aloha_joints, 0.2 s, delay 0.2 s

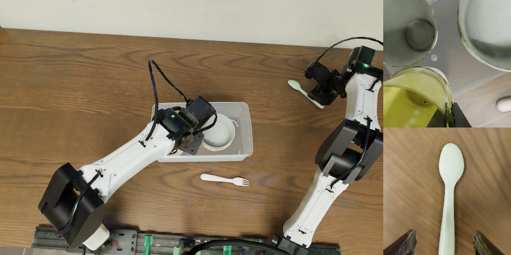R joints -21 139 125 -58 -16 -72, 525 -407 72, 35 15 -92, 76 -62 19, 48. L joints -41 98 77 -53 -7 -16, 297 28 124, 27 -5 -96, -38 -93 -5, 6. Camera 23 6 907, 37 1 -93, 6 -100 2
[-0.717, 1.717, 1.346, -0.932, -0.127, -0.284, 0.06, -0.365, 2.434, 2.184, -1.017, -0.273, -1.262, 0.52]

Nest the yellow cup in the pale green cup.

[-0.711, 1.747, 1.311, -0.912, -0.110, -0.291, 0.00, -0.365, 2.434, 2.184, -1.018, -0.273, -1.262, 0.52]
